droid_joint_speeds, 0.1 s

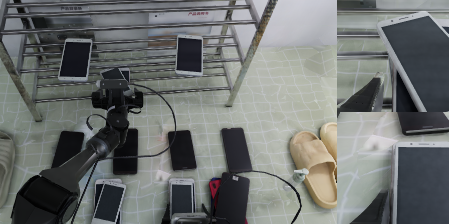R joints 81 114 -23 86 -66 -3, 228 -122 20, 89 -7 -44, -7 -100 1, 90. L joints -31 134 -103 -91 -27 76, 591 51 95, 90 -2 -44, -3 -100 -1, 100. Camera -2 5 903, 53 -11 -84, -10 -99 6

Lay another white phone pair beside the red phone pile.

[-0.04, -0.34, 0.00, 0.11, 0.06, -0.40, 0.09, 0.07, 0.02, -0.07, -0.22, 0.09, 0.24, 0.22]
